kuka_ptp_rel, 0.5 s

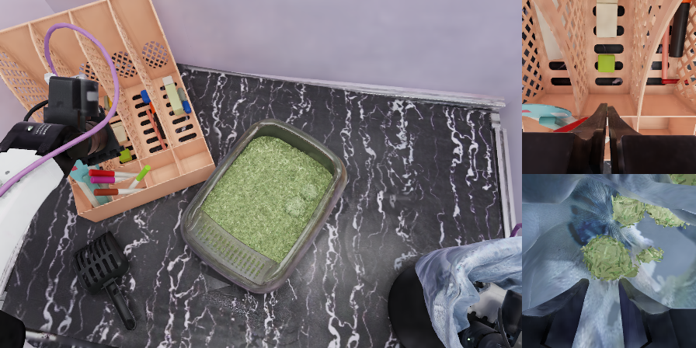R joints -17 73 40 -44 -4 -1, 196 -356 55, 23 -1 -97, -25 -97 -5, 34. L joints 3 113 94 -43 -15 -24, 460 360 121, 44 27 -85, 52 -86 0, 0. Camera 229 2 775, 33 5 -94, 15 -99 0

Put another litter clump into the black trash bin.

R: PTP_REL {A1 -0.02, A2 0.05, A3 0.00, A4 -0.02, A5 0.11, A6 0.08}
R: GRIP(34.5)
